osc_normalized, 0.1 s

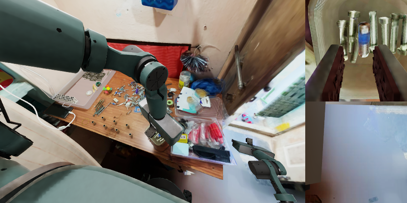R 598 -409 -308, 58 -2 -81, 0 -100 2, 86. L 390 75 65, 0 0 -100, 53 85 0, 18. Base. Head 20 55. Camera 257 19 467, 53 27 -80, 32 -94 -10

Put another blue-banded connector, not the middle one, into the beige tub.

[0.000, 0.000, 0.000, 0.000, 0.000, 0.000, -1.00, 0.036, 0.069, 0.074, 0.000, 0.000, 0.000, -0.08, 0.000, 0.000, 0.000, 0.000, 0.000]
